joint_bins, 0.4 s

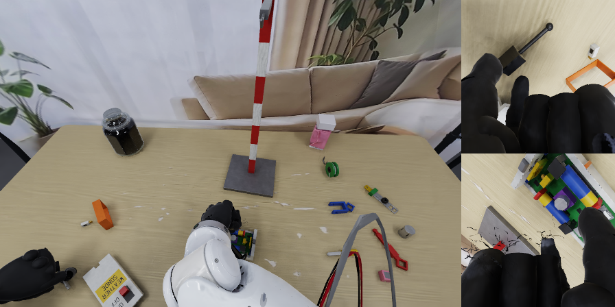R joints -72 -82 28 -97 -113 28 71, 384 4 76, 2 0 -100, -99 15 -2, 41, tips 3 -122 207, 15 -167 198, -4 -128 129, 4 -129 100, 23 -132 101. L joints 125 -37 -103 -84 113 -31 48, 285 424 30, 0 -1 -100, 77 -64 1, 26, tips -14 143 195, -3 169 186, -21 139 96, -6 135 87, 10 128 81. Camera 161 -12 621, 68 1 -74, 0 -100 -1

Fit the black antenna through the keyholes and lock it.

128 128 128 128 128 128 128 118 128 128 128 128 128 128 128 128 128 128 128 128 128 128 128 116 129 138 140 132 131 134 66 128 128 128 128 128 128 128 128 128 128 128 128 128 128 128
